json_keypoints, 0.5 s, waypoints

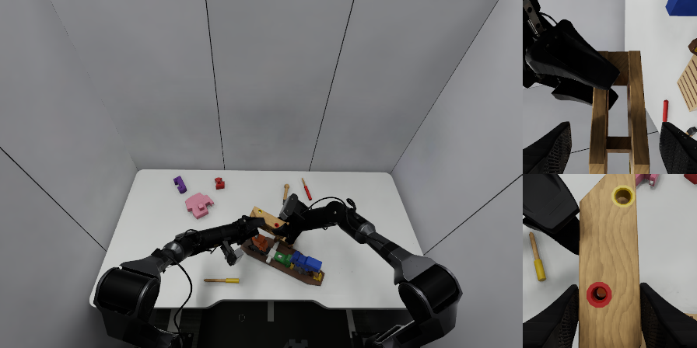R 316 -14 205, 21 68 -70, 93 -36 -7, 39. L 307 52 211, 38 -90 -22, 4 25 -97, 62. Camera -101 59 970, 63 -2 -77, 0 -100 2
{"right": {"points": [290.3, -95.4, 289.7, 288.6, -3.2, 207.5, 343.3, -24.5, 203.5]}, "left": {"points": [261.9, 159.6, 237.0, 308.5, 61.9, 170.9, 305.5, 41.2, 250.3]}}

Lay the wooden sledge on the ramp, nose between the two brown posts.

{"right": {"points": [290.2, -95.3, 289.8, 306.7, -10.3, 206.2, 325.3, -17.6, 204.8]}, "left": {"points": [273.3, 134.7, 229.1, 321.2, 38.2, 162.1, 318.3, 16.7, 241.2]}}
